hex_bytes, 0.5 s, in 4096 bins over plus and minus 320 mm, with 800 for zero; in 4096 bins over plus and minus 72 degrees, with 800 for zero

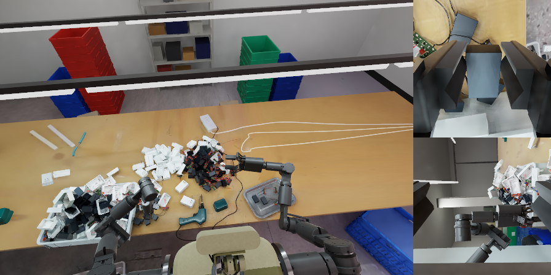R 77 881 644, -99 1 14, 0 100 -3, 75. L -364 1135 460, -14 99 -6, -9 -7 -99, 27. Camera 1245, -2 73 69, 100 3 0

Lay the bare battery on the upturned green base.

800800800800800800003AE36586BD7FFACB822FFF
